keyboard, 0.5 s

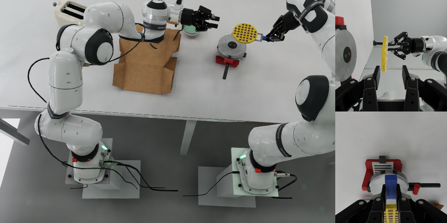R 472 911 779, -35 93 10, -27 0 -96, 18. L 236 903 857, 97 -1 -24, 0 -100 2, 41. Camera 1129, 1 91 41, 100 -1 0

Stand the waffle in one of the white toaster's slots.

R> a14 r1 w5 x17 L> d15 r1 s4
